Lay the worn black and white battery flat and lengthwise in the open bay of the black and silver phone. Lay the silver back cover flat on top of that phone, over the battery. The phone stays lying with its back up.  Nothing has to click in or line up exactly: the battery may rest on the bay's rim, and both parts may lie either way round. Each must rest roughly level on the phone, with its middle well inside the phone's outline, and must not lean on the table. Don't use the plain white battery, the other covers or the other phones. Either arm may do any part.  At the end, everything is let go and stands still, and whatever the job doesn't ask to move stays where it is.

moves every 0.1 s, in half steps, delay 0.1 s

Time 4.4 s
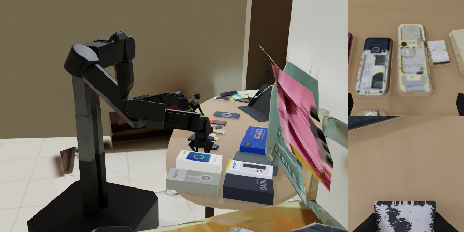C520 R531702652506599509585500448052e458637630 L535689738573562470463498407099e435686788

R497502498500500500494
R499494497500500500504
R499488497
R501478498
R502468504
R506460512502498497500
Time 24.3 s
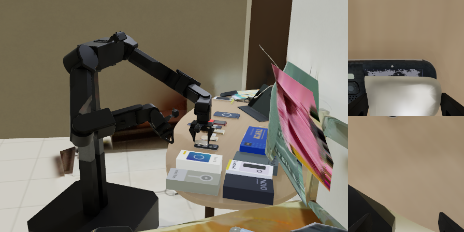C520 R494684658545587521543500409062e408644603 L532698682497600494405499532068e508631754

L509496487e506478485
L511494491e506478487
L513486495
L512486494
L512486494
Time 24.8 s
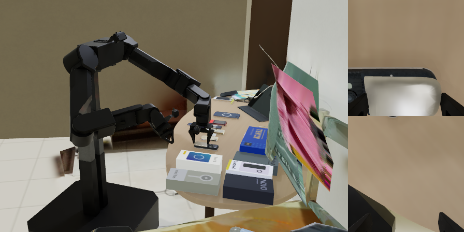C520 R494684658545587521543500409062e408644603 L532699681498600494405500532068e508630752

L512486494
L512486494
L512486494
L507488493
L503492492
L499496494
hold
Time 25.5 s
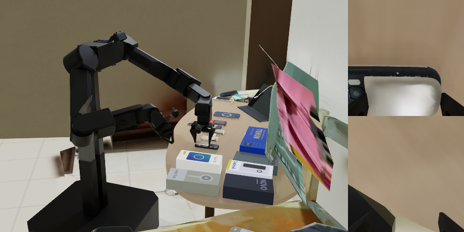C520 R494684658545587521543500409062e408644603 L533698680499600494405501531068e508629751

hold
hold
L504500498
L505504496500502500500
L504502498500502500514
L501502498501500498510
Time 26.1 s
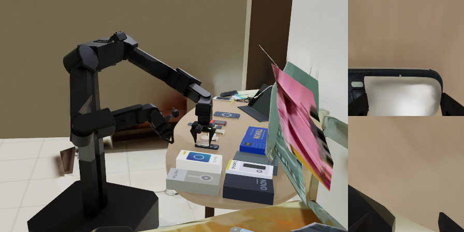C520 R494684658545587521543500409062e408644603 L534698679499600493405501531070e508628750

L502502501500500500506
hold
hold
hold
L499494502
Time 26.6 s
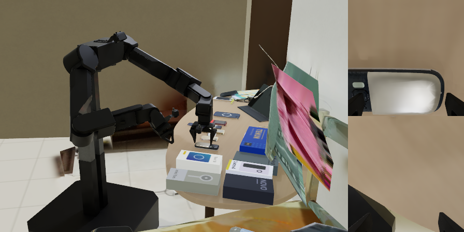C520 R494684658545587521543500409062e408644603 L534698679499600493405501531078e508628750

L499486502
L501470503497502501500
L502456504492502502500
L511436522481500504500
L522426549474498506500
L530442562478498504506e522478598
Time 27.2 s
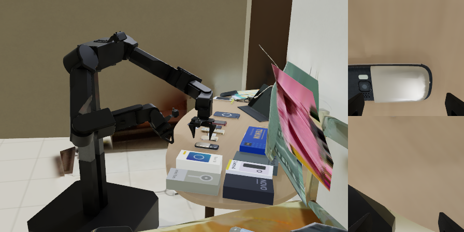C520 R494684658545587521543500409062e408644603 L533690680495599487405500532078e510627755

L520460548478500504506e514480578
L506478523490504500500
L494492508
L493496500
L493496500
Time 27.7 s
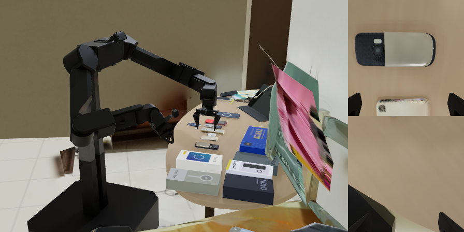C520 R494684658545587521543500409062e408644603 L538683688493597476405501530083e513624768

L493496500
L496498502
L499500504
L501502506
L501502506
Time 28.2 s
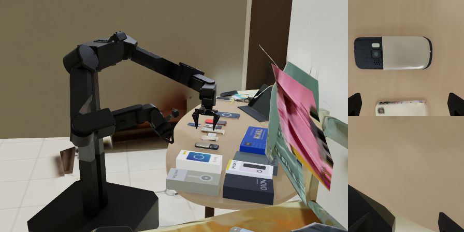C520 R494684658545587521543500409062e408644603 L537682687493597476405501532083e513624768

hold
hold
hold
hold
hold
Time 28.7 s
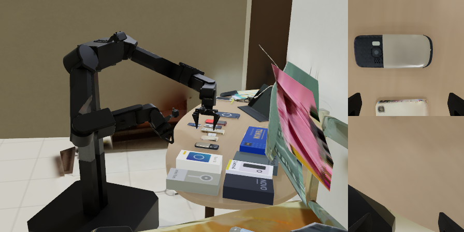C520 R494684658545587521543500409062e408644603 L537682688493597476405501531083e513624769

hold
hold
hold
hold
hold
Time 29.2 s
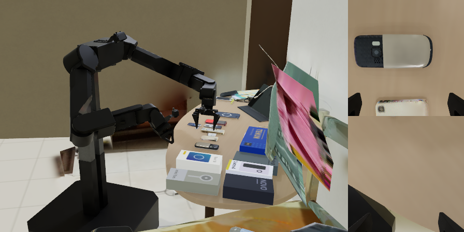C520 R494684658545587521543500409062e408644603 L537682688493597476405501531083e513624769

hold
hold
hold
hold
hold
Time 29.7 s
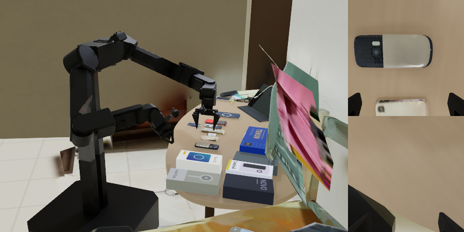C520 R494684658545587521543500409062e408644603 L537682688493597475405501531083e513624769

done
